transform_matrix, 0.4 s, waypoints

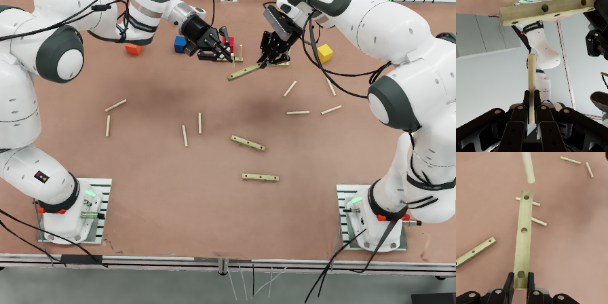R 427 -118 243, -30 54 -79, 87 49 0, 17. L 371 -9 336, -64 -76 -11, 73 -65 23, 8. Camera -315 0 1169, 40 -1 -91, 2 -100 2
right matrix: -0.384 0.874 -0.299 0.427 0.686 0.486 0.542 -0.118 0.618 0.003 -0.786 0.243; gripper: 0.017
left matrix: 0.249 0.728 -0.639 0.371 -0.068 -0.645 -0.761 -0.009 -0.966 0.233 -0.112 0.336; gripper: 0.008

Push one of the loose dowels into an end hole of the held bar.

right matrix: -0.385 0.873 -0.299 0.427 0.686 0.487 0.540 -0.119 0.617 0.002 -0.787 0.244; gripper: 0.000
left matrix: 0.241 0.723 -0.648 0.367 -0.052 -0.657 -0.752 -0.007 -0.969 0.215 -0.121 0.324; gripper: 0.000
